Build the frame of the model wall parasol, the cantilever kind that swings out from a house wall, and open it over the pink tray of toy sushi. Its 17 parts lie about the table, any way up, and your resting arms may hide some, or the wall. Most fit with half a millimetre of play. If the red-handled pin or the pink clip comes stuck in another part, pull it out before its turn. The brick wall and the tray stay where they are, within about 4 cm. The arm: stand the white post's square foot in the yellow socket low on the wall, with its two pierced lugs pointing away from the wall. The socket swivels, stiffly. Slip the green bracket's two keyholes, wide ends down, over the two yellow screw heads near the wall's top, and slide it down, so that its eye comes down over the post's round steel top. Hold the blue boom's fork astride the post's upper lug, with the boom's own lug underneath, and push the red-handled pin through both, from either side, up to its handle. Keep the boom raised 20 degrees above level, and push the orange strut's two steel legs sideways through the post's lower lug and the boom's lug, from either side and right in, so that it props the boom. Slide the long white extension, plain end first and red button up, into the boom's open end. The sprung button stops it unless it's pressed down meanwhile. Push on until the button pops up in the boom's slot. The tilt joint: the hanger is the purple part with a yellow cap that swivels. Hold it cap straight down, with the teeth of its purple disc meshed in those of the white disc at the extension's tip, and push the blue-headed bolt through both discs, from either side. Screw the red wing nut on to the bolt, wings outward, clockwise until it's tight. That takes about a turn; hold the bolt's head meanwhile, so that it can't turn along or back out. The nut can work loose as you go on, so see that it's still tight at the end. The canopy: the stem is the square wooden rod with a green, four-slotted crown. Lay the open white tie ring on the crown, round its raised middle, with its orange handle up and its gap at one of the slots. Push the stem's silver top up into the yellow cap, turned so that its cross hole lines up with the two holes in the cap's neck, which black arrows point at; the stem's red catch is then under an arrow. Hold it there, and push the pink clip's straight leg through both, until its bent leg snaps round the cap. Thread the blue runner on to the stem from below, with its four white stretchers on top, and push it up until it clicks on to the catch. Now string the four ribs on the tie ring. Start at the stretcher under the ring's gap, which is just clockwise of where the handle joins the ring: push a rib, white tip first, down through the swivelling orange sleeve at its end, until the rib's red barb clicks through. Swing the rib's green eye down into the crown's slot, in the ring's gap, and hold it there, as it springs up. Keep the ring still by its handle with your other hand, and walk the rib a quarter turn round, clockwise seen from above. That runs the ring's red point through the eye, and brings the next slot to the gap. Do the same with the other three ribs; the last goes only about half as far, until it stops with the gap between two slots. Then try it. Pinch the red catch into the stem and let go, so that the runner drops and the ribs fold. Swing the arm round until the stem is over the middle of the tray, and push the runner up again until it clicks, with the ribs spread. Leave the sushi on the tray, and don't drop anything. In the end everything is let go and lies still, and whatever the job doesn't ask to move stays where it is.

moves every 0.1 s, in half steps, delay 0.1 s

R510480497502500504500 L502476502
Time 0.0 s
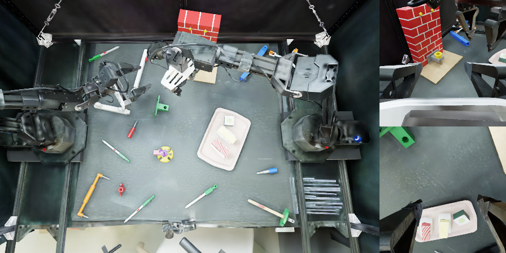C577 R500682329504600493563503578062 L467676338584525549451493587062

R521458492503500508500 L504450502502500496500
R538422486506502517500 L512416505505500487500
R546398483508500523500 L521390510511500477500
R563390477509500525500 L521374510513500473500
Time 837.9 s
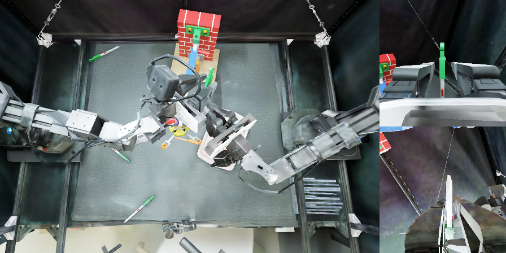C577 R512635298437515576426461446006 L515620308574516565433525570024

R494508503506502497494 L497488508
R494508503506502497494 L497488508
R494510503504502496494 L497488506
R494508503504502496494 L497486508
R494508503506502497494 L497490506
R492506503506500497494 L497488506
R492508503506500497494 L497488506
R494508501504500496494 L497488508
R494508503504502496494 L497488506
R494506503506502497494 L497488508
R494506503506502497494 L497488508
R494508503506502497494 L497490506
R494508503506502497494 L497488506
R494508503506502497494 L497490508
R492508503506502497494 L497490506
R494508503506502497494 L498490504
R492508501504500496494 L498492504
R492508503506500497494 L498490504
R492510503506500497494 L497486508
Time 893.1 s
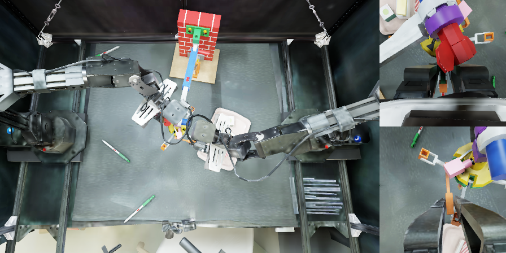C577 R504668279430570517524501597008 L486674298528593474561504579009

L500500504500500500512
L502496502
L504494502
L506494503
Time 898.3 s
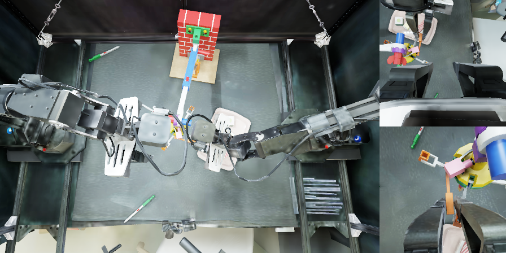C577 R504668279430569517524501597008 L483632266544589487506512599029

L502562448497476514500
L502566448497474514500
L498570447499478512500
L493572451501478512500
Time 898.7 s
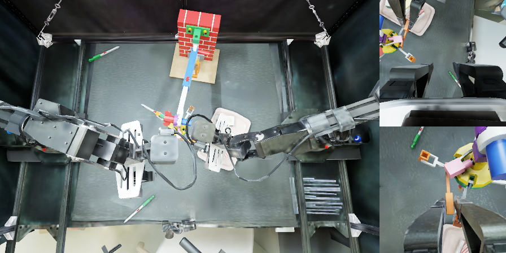C577 R504668279430569517524501597008 L483642258539592490489515598029

L491574451501478512500
L494554465503486508500
L491556469503486506500
L487564466505482507500
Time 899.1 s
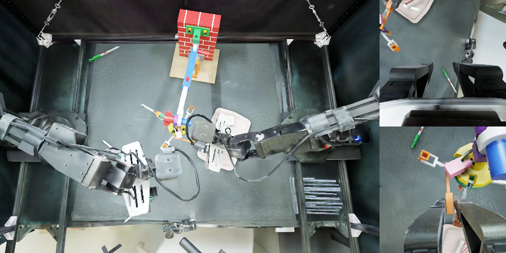C577 R504668279430569517524501597008 L481651251534594493478515596029

L484576460505480509500
L489554471505488507500
L485554472505488507500
L483562474507484507500
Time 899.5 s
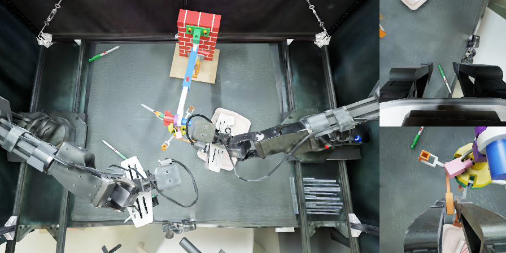C577 R504668279430569517524501597008 L479662245530595498466513593029

L476576465507482507500
L483554474506488505500
L478556478508488503500
L476562477508486503500
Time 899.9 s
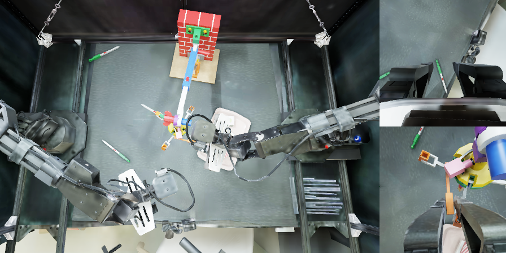C577 R504668279430569517524501597008 L476672240526596503456509589029

L469572471508484503500
L476552477508490503500
L476554483508490501500
L471564485508486501500
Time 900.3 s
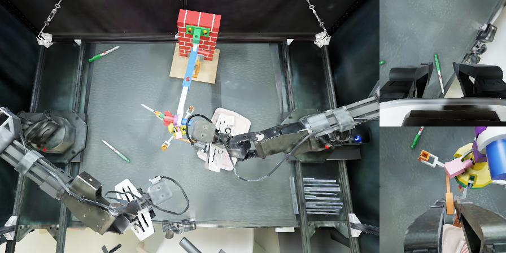C577 R504668279430569517524501597008 L471682236524597508447506585029

L464574480510484501500
L473554485508490501500
L473554489508492499500
L474556495508490499500
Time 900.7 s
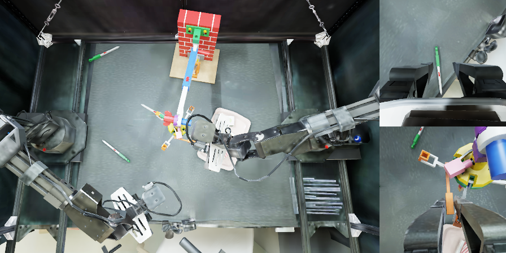C577 R504668279430569517524501597008 L467692232522597513440503580029

L472558495508490499500
L474550495508492499500
L484532498506496499500
L492528503
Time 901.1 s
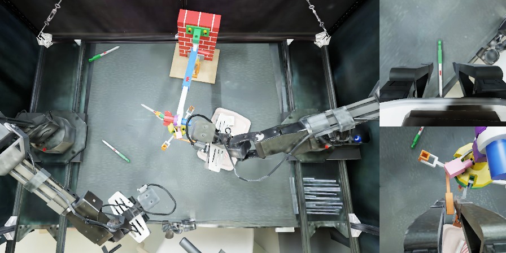C577 R504668279430569517524501597008 L463701231521596517435501576029

L497528508
L499530510504500498500
L501524510
L501520510504498498500
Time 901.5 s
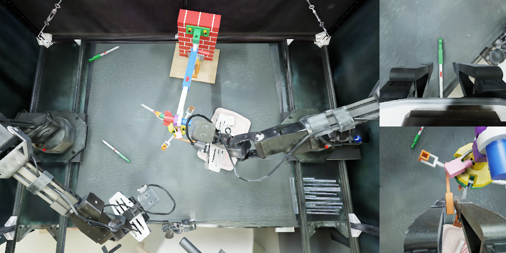C577 R504668279430569517524501597008 L463705231522596517435501576029

L501520512
L501520512
L501520512
L501514510
